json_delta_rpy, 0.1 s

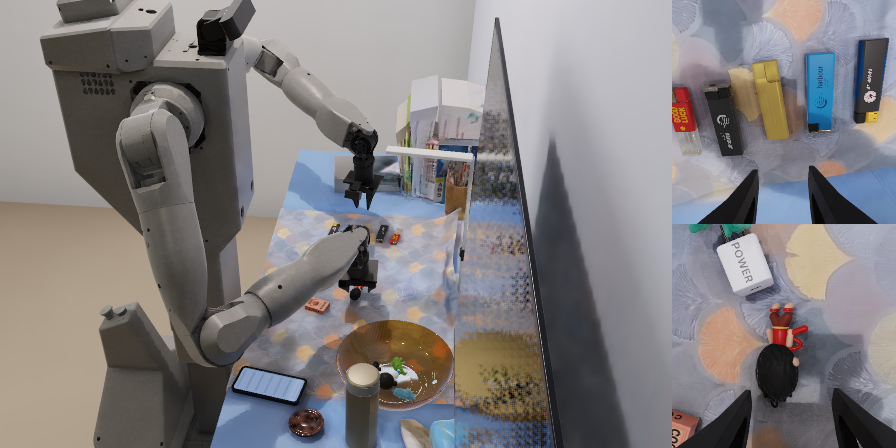R 417 -2 44, 2 33 -94, 100 -2 2, 50. L 408 313 101, 0 0 -100, -97 26 0, 30. Camera 497 -1544 1304, -7 82 -56, 100 9 0

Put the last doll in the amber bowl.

{"right": {"position": {"x": -2.5, "y": 3.5, "z": -6.7}, "rotation": {"roll": 0.2, "pitch": 0.3, "yaw": 0.1}, "grip": 0.57}, "left": {"grip": 0.35}}
